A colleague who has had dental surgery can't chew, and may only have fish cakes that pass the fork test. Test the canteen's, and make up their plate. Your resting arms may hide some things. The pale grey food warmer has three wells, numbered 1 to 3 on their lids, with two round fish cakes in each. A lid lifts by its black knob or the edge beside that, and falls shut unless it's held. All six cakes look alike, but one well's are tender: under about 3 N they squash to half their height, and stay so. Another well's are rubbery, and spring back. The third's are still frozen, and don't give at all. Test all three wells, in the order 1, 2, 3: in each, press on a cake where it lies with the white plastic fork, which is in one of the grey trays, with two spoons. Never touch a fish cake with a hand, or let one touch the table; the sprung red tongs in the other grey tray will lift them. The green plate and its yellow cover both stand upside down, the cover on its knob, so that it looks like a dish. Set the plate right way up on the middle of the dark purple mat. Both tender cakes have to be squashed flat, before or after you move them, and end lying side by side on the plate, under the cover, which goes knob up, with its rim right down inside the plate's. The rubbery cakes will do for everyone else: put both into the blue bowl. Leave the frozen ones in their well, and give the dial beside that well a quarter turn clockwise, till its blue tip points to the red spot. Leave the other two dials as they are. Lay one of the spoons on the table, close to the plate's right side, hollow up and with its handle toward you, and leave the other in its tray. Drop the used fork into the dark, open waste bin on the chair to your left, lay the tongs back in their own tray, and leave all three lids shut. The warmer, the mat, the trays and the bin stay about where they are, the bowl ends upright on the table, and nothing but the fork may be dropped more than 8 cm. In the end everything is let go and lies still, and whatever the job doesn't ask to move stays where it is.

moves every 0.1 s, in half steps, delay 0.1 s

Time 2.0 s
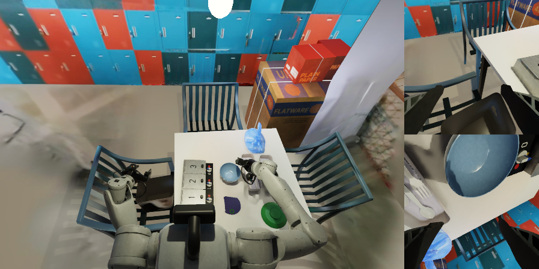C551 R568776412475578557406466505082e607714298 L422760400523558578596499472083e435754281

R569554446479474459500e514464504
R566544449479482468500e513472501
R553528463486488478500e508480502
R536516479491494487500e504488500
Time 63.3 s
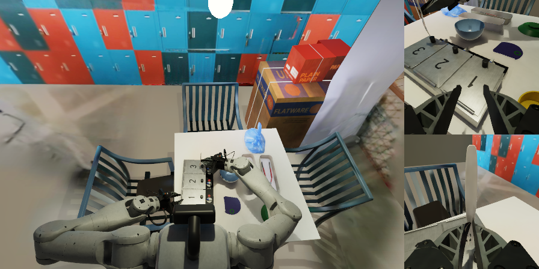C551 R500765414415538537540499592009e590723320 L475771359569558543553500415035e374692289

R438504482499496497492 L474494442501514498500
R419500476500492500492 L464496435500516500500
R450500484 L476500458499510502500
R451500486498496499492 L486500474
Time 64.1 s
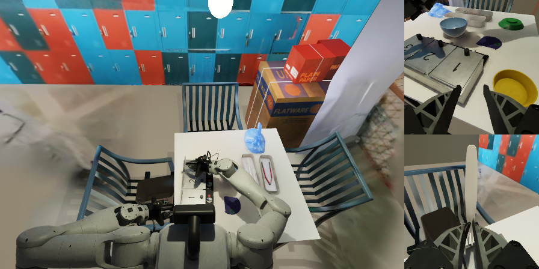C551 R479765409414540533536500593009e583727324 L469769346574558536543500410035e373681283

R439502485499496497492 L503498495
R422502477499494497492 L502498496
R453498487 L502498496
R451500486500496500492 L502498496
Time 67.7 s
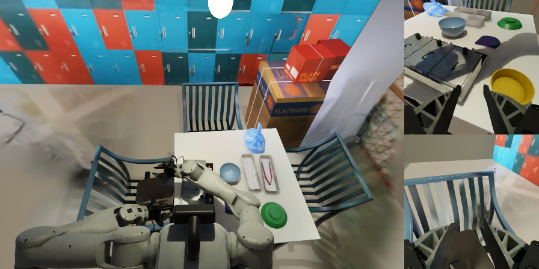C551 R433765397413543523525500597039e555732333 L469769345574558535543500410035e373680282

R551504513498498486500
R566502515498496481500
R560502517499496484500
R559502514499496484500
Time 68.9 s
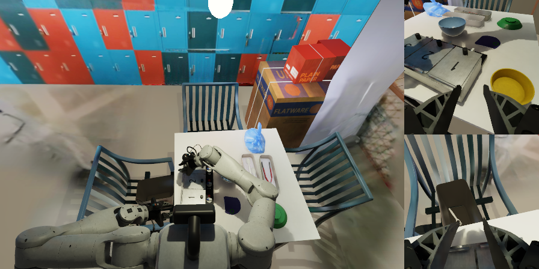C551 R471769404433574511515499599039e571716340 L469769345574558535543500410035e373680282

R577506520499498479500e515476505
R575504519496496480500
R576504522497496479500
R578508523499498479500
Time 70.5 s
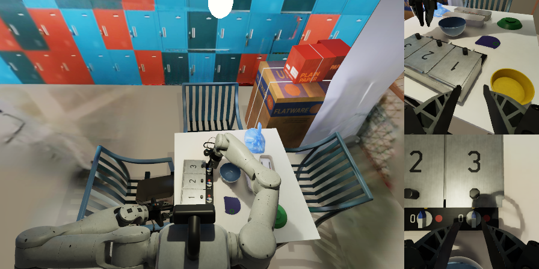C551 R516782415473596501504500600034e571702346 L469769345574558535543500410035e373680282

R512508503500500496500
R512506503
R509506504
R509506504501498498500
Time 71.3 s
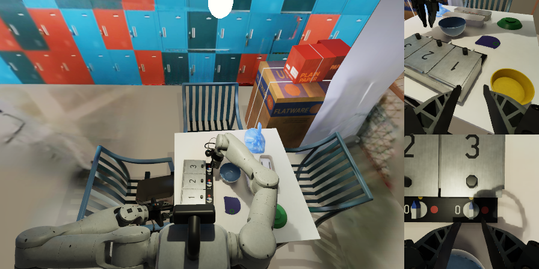C551 R520785416477597500503500600034e569702347 L469769345574558535543500410035e373680282

hold
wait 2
R497510501
R494522499
R486546496500502500489
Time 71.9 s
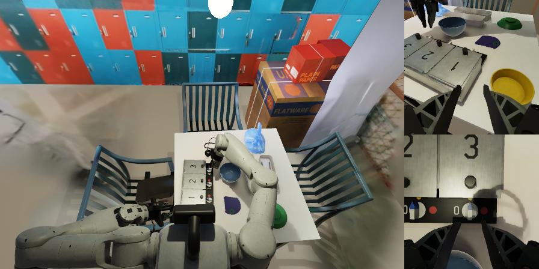C551 R519786417477597501503500600034e567703347 L469769345574558535543500410035e373680282

R482562496500502500489
R487554494498500499494
R497538497
R504518502
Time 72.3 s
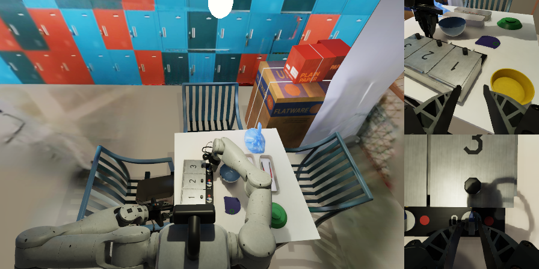C551 R517795417478597501503500600024e564706347 L469769345574558535543500410035e373680282

R503508499
R501502498500500500475
R499502497500500500475
R501502498500500500488
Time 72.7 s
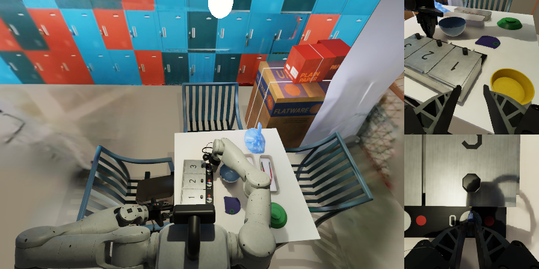C551 R517796417478597501503500600008e563707347 L469769345574558535543500410035e373680282

R501502498500500500492
R501502498500500500492
R501502498500500500492
R501502498500508500492
R501502498500516500492
R501502498499528502492
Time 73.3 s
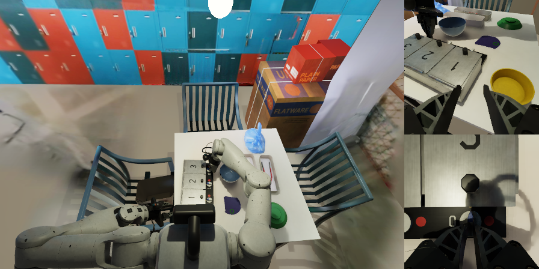C551 R517796417478598502507500600008e564707347 L469769345574558535543500410035e373680282

R501502498499536502492
R501502498500538500492
R501502498500538500492
R501502498500538500492
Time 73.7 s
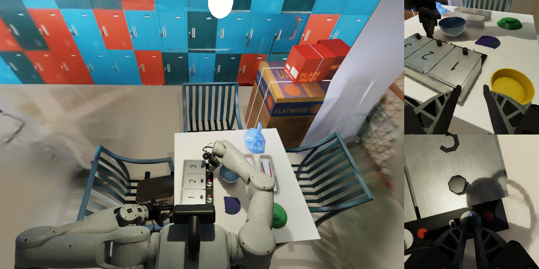C551 R517796417479598508535500594008e567711344 L469769345574558535543500410035e373680282

R501502498499540502492
R501502498499540502492
R501502498500538500492
R501502498500538500492
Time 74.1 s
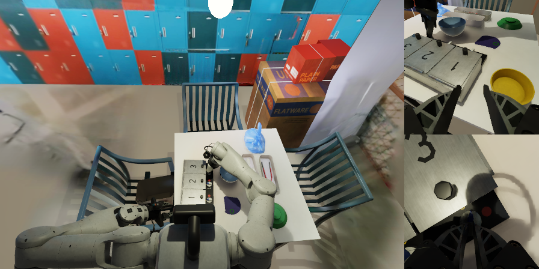C551 R517796417481597513561501579008e569712343 L469769345574558535543500410035e373680282

R503502499501538498492
R503502499501542498492e507458514
R503502499501546498492e503478508
R501502498501546498492
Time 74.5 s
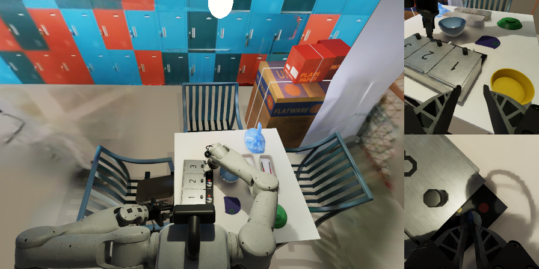C551 R517796417486597518580501560008e571708344 L469769345574558535543500410035e373680282

R501502498501542498492
R501502498500540500492e495512497
R501502498500538500492e494498504
R501502498499538497492
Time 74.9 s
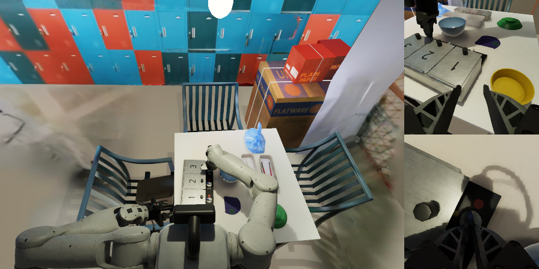C551 R517796417492597522594500533008e570710344 L469769345574558535543500410035e373680282

R501502498498538499492
R501502498500538500492
R501502498500538500492
R501502498500530500492e489500504
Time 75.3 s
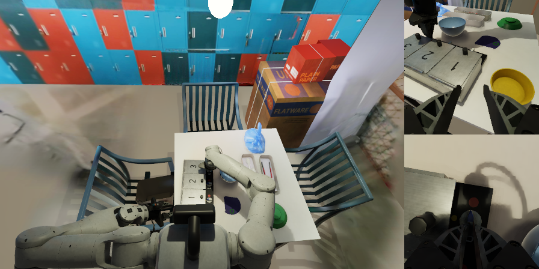C551 R517796417499597523600500506008e568711344 L469769345574558535543500410035e373680282

R501502498500522500492e491498505
R501502498498510499492
hold
R500502500499500502514
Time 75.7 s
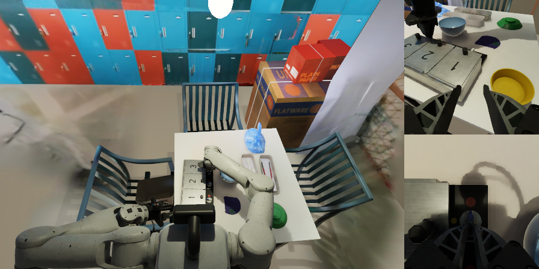C551 R517796417501597523600500496008e567711344 L469769345574558535543500410035e373680282

R500502500500500500510
R503502499500500500508
hold
hold
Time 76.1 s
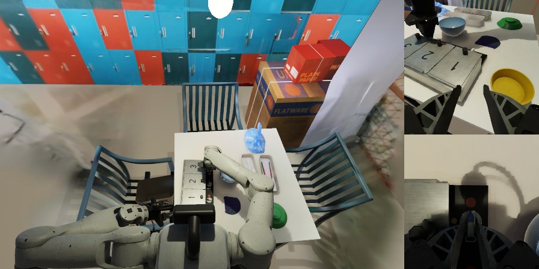C551 R517796417501597523600500496017e567711344 L469769345574558535543500410035e373680282

hold
R501488498
R503474499
R505444503
R510422502
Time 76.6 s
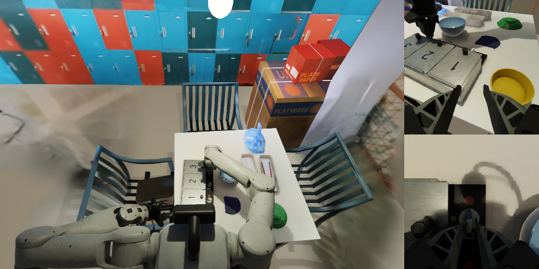C551 R518793416501597522600500496017e568710344 L469769345574558535543500410035e373680282

R506432505
R502452505
R500478500
R499490502
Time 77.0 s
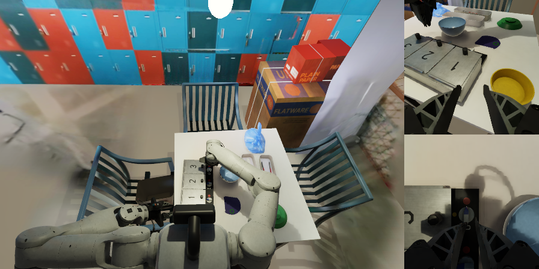C551 R519782417501597523600500496017e572706345 L469769345574558535543500410035e373680282

hold
hold
R511498490
R522498481502500501500
R540500466504500500508
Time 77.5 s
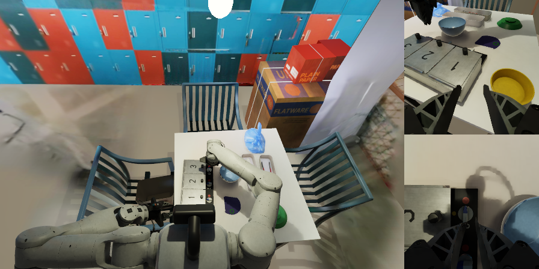C551 R522781415501597524600500496017e576705342 L469769345574558535543500410035e373680282

R550500455506500501508
R550502455504498500505
R548502454504498500507
R549500452506498501507
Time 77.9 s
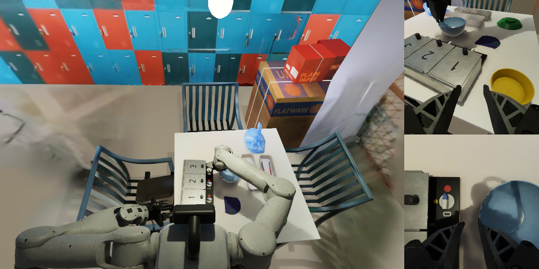C551 R531781408501596527600500497026e586705336 L469769345574558535543500410035e373680282

R554502450507500499500
R534502465
R532502464502498501507
R544500458506498501507
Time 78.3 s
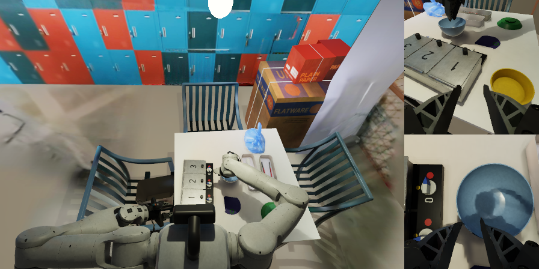C551 R540781399500595531600500497034e597703325 L469769345574558535543500410035e373680282

R559502450507500499500
R532504464
R534502465502500501506
R544500458506498501506
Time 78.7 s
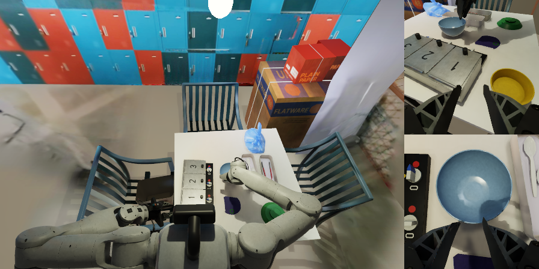C551 R549781391500594535600501498040e605700315 L469769345574558535543500410035e373680282

R559502450507500499500
R535502463
R534502465502500501507
R544500458504498500507
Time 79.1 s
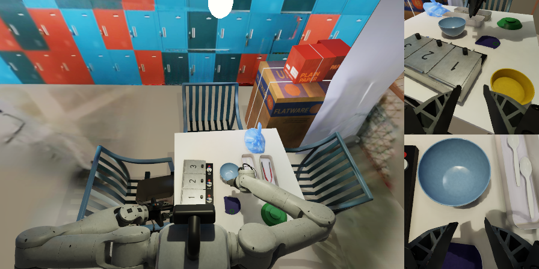C551 R558781384500592539600501498045e611695304 L469769345574558535543500410035e373680282

R559504448505500498505
R534502465
R537502464502500501507
R545500459506498501507
